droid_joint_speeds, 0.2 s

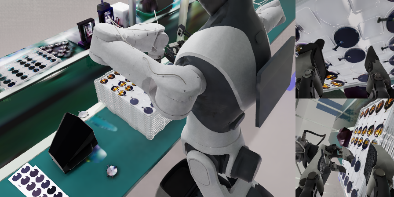R joints -24 0 -8 -111 40 -44 6, 376 -227 278, 58 82 -1, 34 -25 -91, 59. L joints -19 -86 19 -94 1 -24 -67, 318 -47 203, 0 -1 -100, -93 36 0, 55. Camera -237 624 937, 47 -52 -71, -74 -67 0

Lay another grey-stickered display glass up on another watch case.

[0.00, 0.00, 0.00, 0.00, 0.00, 0.00, 0.00, 0.50, 0.01, 0.01, 0.00, 0.00, 0.01, 0.00, 0.03, 0.54]
